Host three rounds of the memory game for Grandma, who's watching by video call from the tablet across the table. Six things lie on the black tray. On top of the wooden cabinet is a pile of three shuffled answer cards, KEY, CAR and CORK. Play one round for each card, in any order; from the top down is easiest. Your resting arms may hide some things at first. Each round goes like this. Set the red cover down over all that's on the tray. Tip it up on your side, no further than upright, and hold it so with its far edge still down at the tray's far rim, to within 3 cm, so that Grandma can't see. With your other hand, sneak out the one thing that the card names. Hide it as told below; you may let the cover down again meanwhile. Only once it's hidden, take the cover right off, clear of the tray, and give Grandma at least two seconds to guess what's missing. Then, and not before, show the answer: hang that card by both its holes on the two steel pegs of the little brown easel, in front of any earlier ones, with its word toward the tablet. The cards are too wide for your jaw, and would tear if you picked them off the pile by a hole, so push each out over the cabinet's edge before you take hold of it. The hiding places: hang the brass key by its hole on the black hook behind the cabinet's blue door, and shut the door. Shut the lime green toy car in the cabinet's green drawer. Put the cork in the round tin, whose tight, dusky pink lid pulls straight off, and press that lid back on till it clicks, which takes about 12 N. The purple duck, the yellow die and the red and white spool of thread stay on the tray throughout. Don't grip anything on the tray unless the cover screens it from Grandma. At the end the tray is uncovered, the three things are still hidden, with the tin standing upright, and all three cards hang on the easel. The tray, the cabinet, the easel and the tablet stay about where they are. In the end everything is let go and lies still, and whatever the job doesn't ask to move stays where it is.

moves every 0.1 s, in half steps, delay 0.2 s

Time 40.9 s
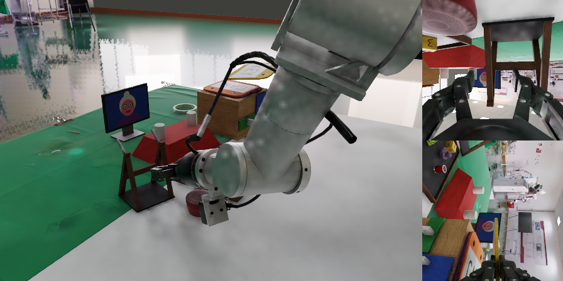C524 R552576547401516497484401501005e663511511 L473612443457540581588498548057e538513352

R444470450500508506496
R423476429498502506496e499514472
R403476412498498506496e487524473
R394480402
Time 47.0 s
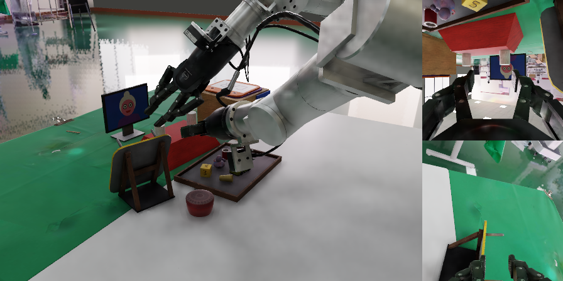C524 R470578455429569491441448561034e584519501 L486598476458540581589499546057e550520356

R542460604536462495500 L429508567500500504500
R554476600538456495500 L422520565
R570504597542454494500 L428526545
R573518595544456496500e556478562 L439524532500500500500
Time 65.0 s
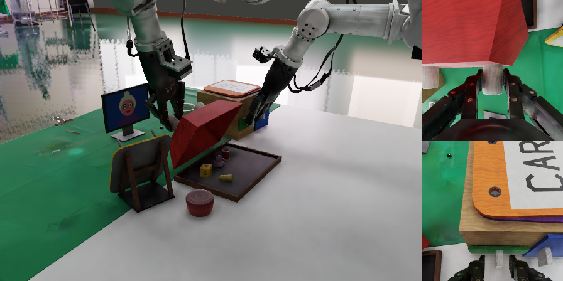C524 R534614537464586535567497575035e628533489 L477599483514593535566465567031e514502420

R504496492
R504502498
hold
hold
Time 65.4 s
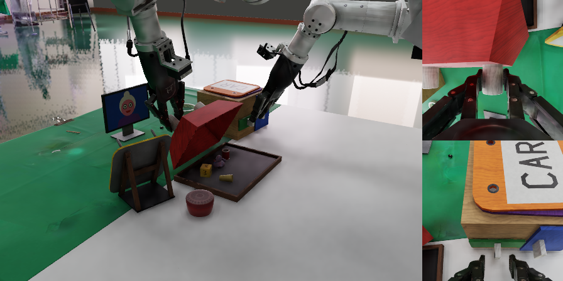C524 R536612535464586535566497575035e631532489 L477599483514593535566465567031e514502420

hold
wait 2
R498476500504488496465 L494500512506500508490
R496452502510476492465 L489498522511500516490
R486426511516462489477 L483496533519500529490
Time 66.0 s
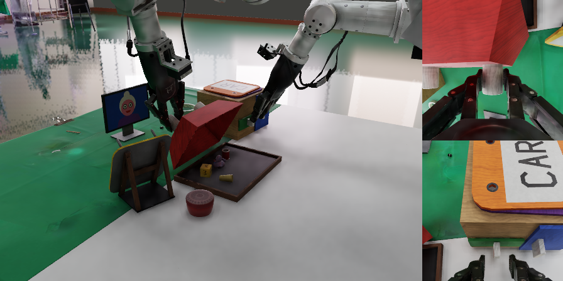C524 R537611535465587535564495577024e631532492 L476599484512592536566465566031e516505418

R483416513519454487500 L472492545525498535490
R475416533519454487500 L474492547527498539490
R470426545517454485500 L472494545526498541490
R453432566519454485500 L481502533524498541490e565552432
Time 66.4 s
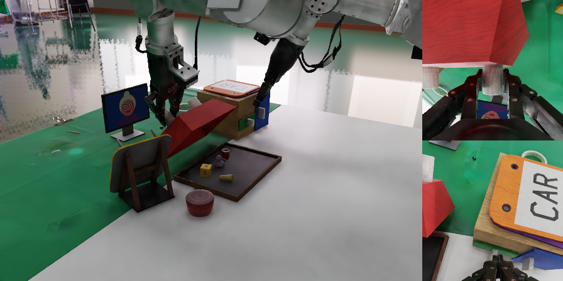C524 R535597536463587533536481591000e628529503 L469598493490586550573472563031e526518408

R443438580521452485500 L485510521524498541490e567544430
R435454592521450483500 L496522508524500541490
R430470599519448481500 L504528502525500539490
R430486593519452483500 L504528498521502539490
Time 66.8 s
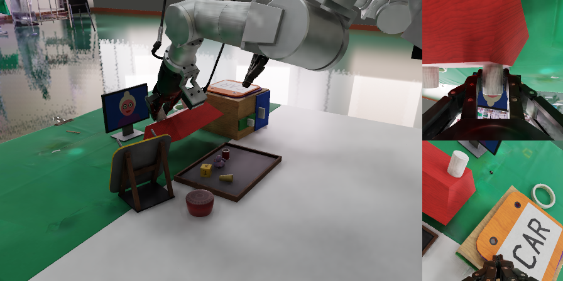C524 R526587550462587530497466594000e618521518 L463599499464567565579484560031e539527397

R437496588519454485500 L502526500519504539490
R447506566513458484500e439450534 L500528500515508527490
R452504558511466486500 L500536496509512516490
R454502550512470488500 L494534498503518514490
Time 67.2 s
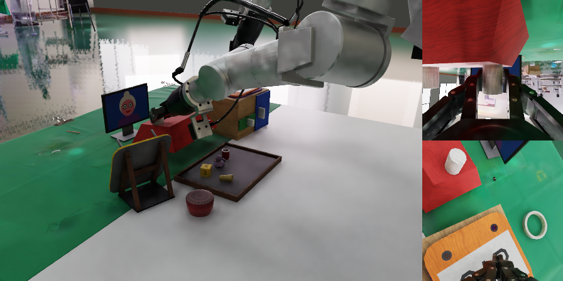C524 R513586566462589527460458581000e604511528 L463603500452546575583495556031e543529390

R456504544510472490500 L498536502502522512490
R457506538508470490500 L496538498500516508490
R461508537508470488500 L494540496498508504490
R471518523506482492500 L498520502
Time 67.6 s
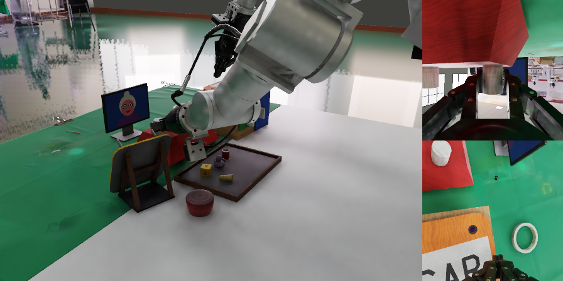C524 R505588576464590525438456566000e593504530 L461611500457540581588498547031e531523390

R486528511504494498500 L498504502
R496522502 L500502500498500500528
R500508498 L500504500498500500528
L500502500500500500524
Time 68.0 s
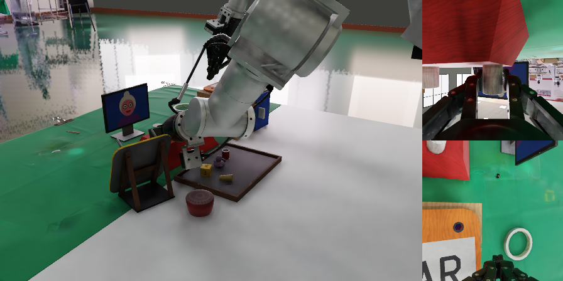C524 R501592579464590525432456559000e586500529 L461613500458540582589499546032e529522395

L500500500500500500509
hold
hold
L496500498
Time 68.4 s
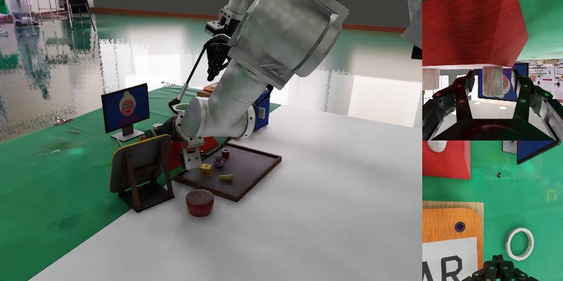C524 R501592579464590525432456559000e586500529 L461613501459540582589498546057e529522395

hold
L507476486502500498500
L515454475502498496500
L527442463502506508500e524502401
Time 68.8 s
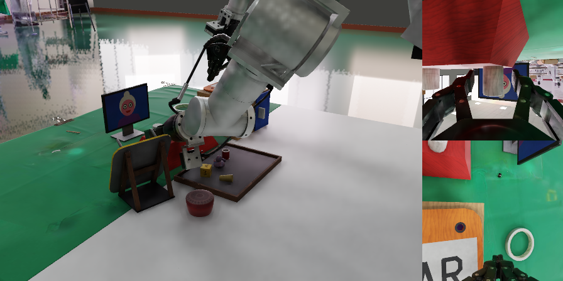C524 R501592579464590525432456559000e586500529 L461612499458540582589499546057e529522391

L537438463499514520500
L540446447495520532472
L548446442492530542472
L546454442490534548480
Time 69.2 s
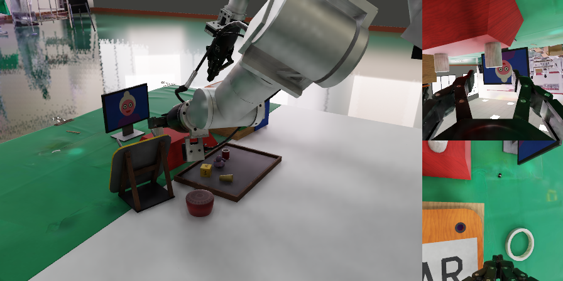C524 R501592579464590525432456558000e586500529 L466599491461536585592513537050e532521374

L544458450490534552494
L544460456490534552500
L542464456490534550500
L540462455490534550500
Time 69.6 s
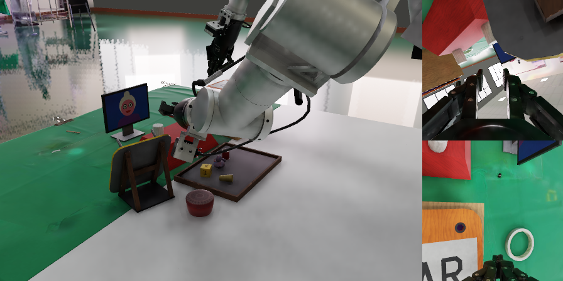C524 R501592579464590525432456558000e586500529 L474587482470529591586550512030e532515360

L542464454490534550500
L537470461490528542500
L531476467493522532500
L519484485497512516500
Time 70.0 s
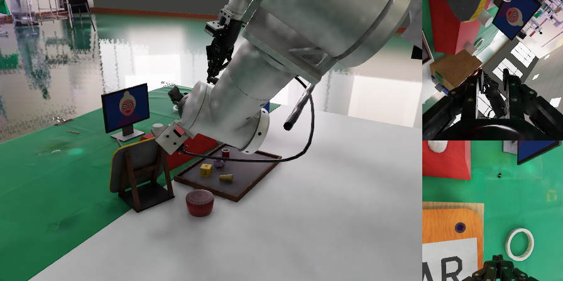C524 R501592579464590525432456558000e586500529 L481578474482528594563577489030e531508352

L504496494
hold
hold
hold
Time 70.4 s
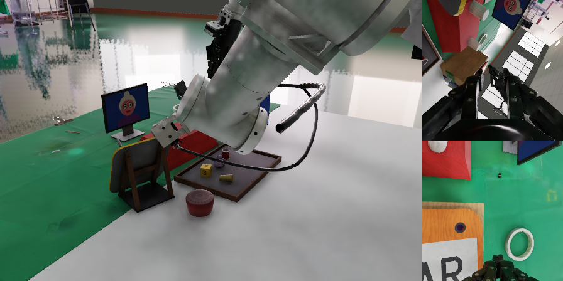C524 R501592579464590525432456558000e586500529 L483576472485528595557581486030e530505350

R502510500
R502518500
R504516498
R506510498
R514508491498498498500
R523508481
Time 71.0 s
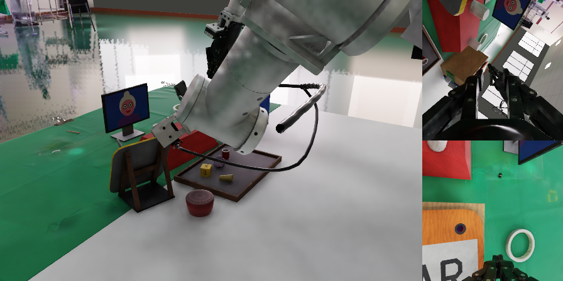C524 R501593579464590525432456558000e587501529 L483576472485528595557581485030e530505350

R535508475
R541506472
R547506468
R549506466
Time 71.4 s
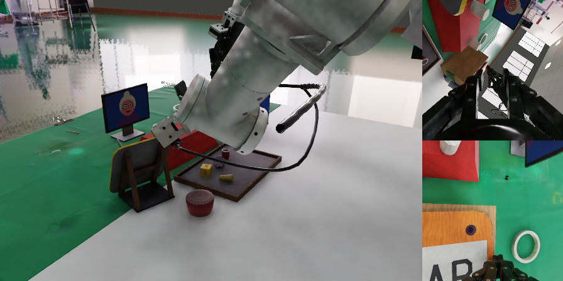C524 R506594574464590524431457558000e593504529 L483576472485528595557581485030e530505350

R541504470
R535502475
R518486491
R506474502
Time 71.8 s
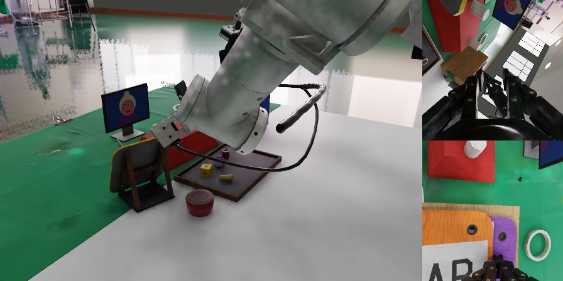C524 R513594568464590524431457558000e602508531 L483576472485528595557581485030e530505350

R502472498502504504526
R506478490506506506526
R529494469512512510520
R542500454517518519506
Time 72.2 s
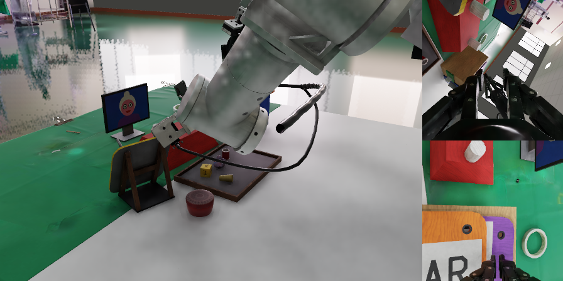C524 R514589567463589527433454558020e607510530 L483576472485528595557581485030e530505350

R554508440521518521500
R556506440523520521500
R556510440523516519500
R554514438523512519500
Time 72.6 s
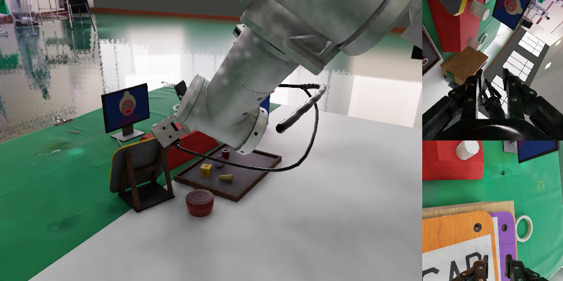C524 R523586562456575549452434558025e621518522 L483576472485528595557581485030e530505350

R560518440523508517500
R562524438523504515500
R566526440524500513500
R568530441524498513500
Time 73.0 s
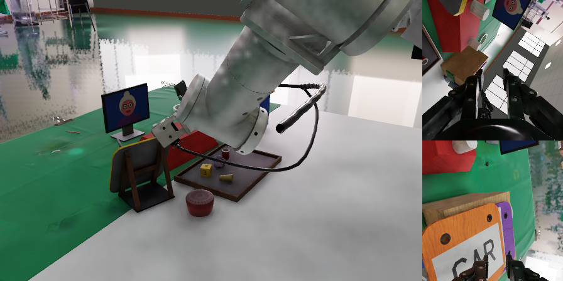C524 R532585553450555567469416545025e635525509 L483576472485528595557581485030e530505350

R568532445527492515500
R566534444531488517500
R552546452531482519500e520506453
R532554457531480519500e482518455
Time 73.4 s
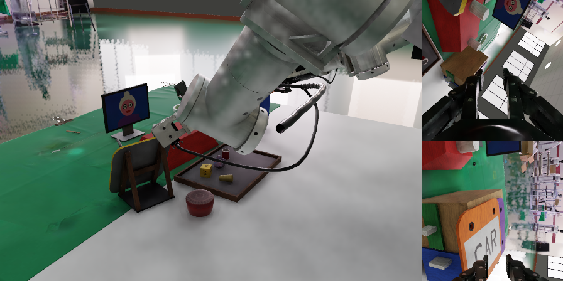C524 R543586544440529575483404524025e644527498 L483576472485528595557581485030e530505350

R521554469523482515500
R507538474519484517500
R504522490512492508500
R502514498506496498500
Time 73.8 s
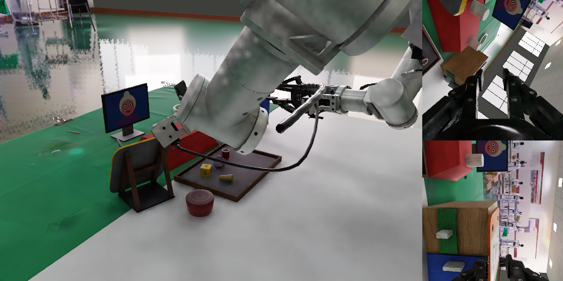C524 R546594537428505569499400507025e642530491 L483576472485528595557581485030e530505350

hold
hold
hold
hold
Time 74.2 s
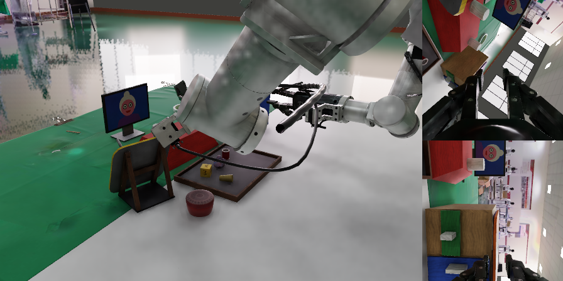C524 R547595536427504568498400504025e637531488 L483576472485528595557581485030e530505350

R483502517
R465502535
R462502541
R473504537
R487506522
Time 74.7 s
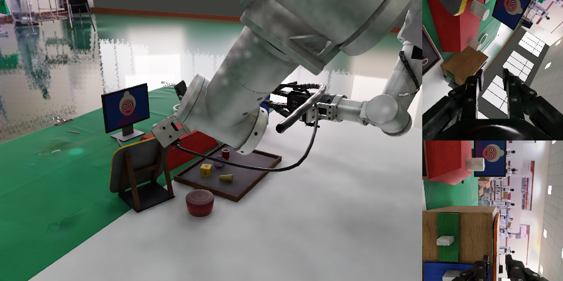C524 R541595541426504568499400504025e635532490 L483576472485528595557581485030e530505350

R498502510
R502502502498502498475
R502502502498502498475
R506502504500502500485
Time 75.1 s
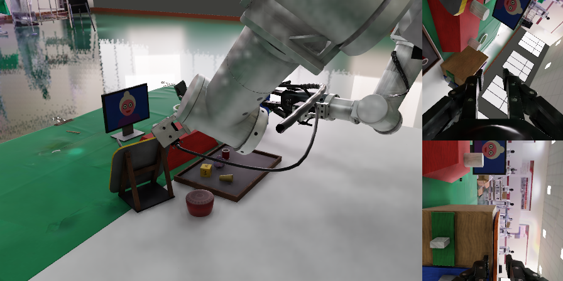C524 R539596543427504568498400504016e632532491 L483576472485528595557581485030e530505350

R508506504500500498495
R504506502498500498495
R502506500498500498495
R502482498498500500495
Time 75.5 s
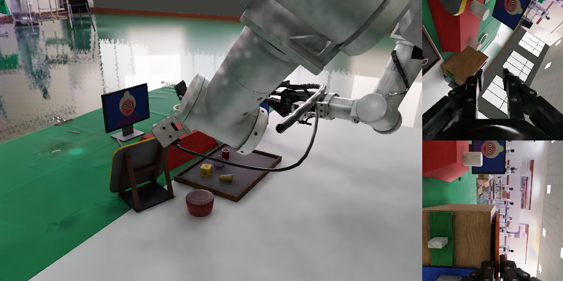C524 R539595544427504568499400504006e634532492 L483576472485528595557581485030e530505350

R502456496
R490446488496500502495
R479446479494498502496
R453442460488494498496
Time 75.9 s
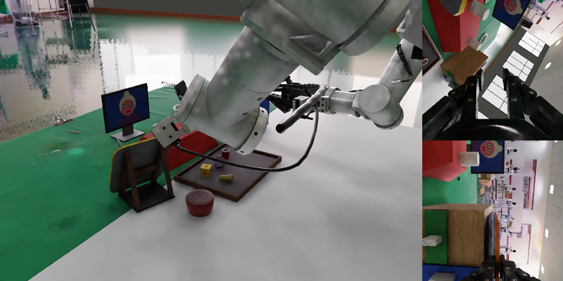C524 R539591542427507568496400506005e639530495 L483576472485528595557581485030e530505350

R438440446484492491496
R415434427480482491496
R407436420478474489496
R413442427480466489496
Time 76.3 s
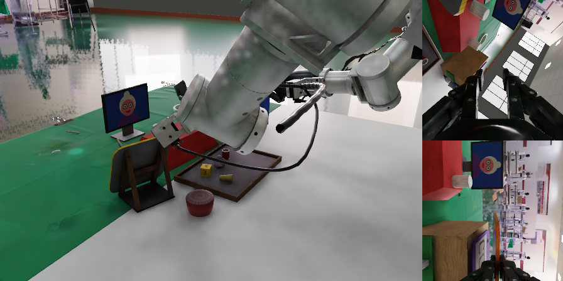C524 R528583531424521561487402516005e644527499 L483576472485528595557581485030e530505350

R416448435482460493496
R426458449486458493496
R430464453490456494496
R435472460492454494496
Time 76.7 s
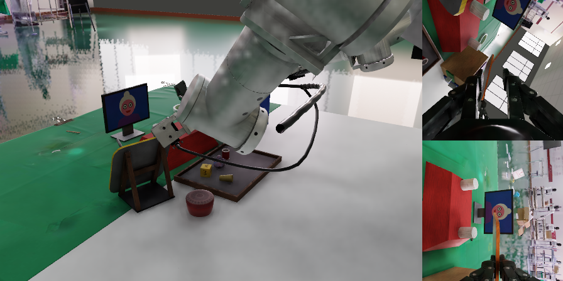C524 R513578515413537533470408525005e644521511 L483576472485528595557581485030e530505350

R441480464492454492496
R445486468494454492496e451436588
R447492466494454492496e437432580
R461498475494464494496
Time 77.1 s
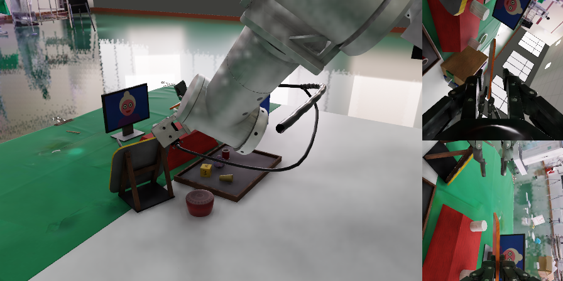C524 R502577504411546499455413521005e637511529 L483576472485528595557581485030e530505350

R471498483496472496496
R486502491498484496496
R494496508504494500496
R498496506e504502498
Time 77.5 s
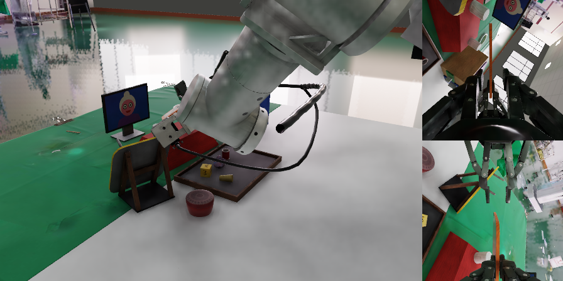C524 R497578498416549478447417517005e627502539 L483576472485528595557581485030e530505350

R500498504
R500498504
hold
hold
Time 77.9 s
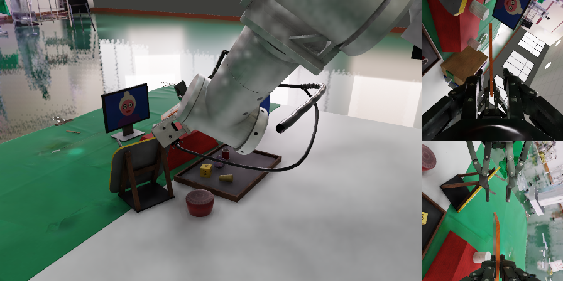C524 R497578499416549478447417516005e626500540 L483576472485528595557581485030e530505350

hold
hold
hold
hold
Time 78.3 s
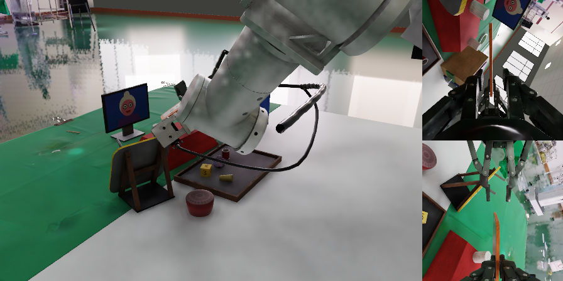C524 R497578499416549478447416515005e626500540 L483576472485528595557581485030e530505350

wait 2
L499506516
L497514534
L494514546
L492514546
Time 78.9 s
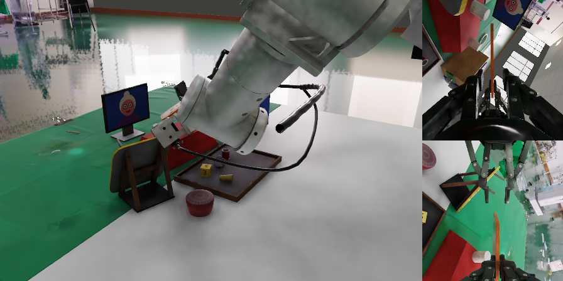C524 R497578499416549478447416515005e626500540 L483577475485528595557581485030e530507352

L493512536
L495510528
L497506514
L500502506
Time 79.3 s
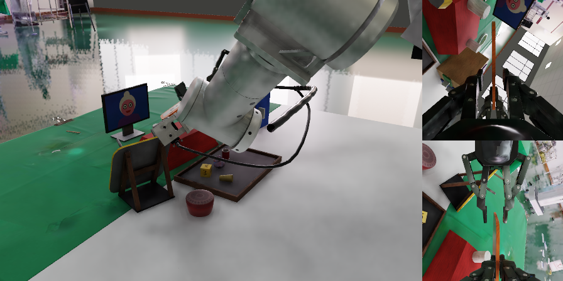C524 R497578499416549478447416515005e626501540 L482580482485528595557581485030e529511357

L500502500500500498470
L500500500500500498470
L500500502500500500480
L500500502500500500495
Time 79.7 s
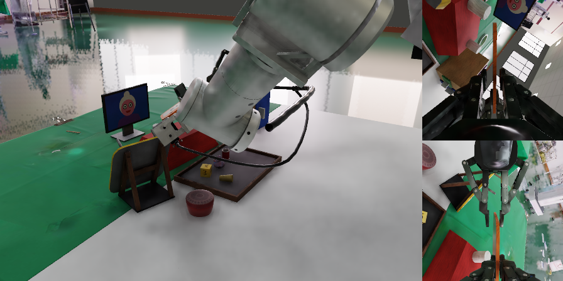C524 R497578499416549478447417515005e626500540 L482580483485527595557581486005e529511358

L500500500500500500495
L500500500500500500495
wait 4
R498498500500500500522
R498500500500500500522
R520488505500500500517
R544478508500502498506
